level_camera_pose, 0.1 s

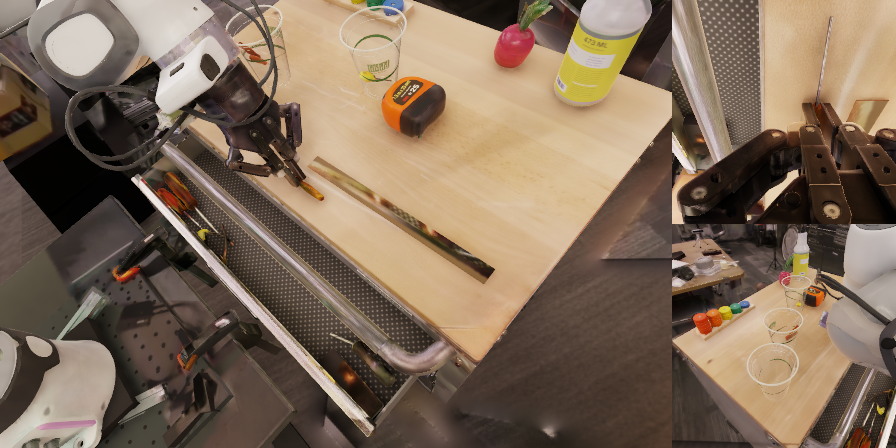R -150 435 324, 34 89 -32, 68 0 73, 9. Camera 451, -18 86 47, 98 20 0
R463609331534589468568500573009

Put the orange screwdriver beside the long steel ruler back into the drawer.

R462603331534588468568501573000
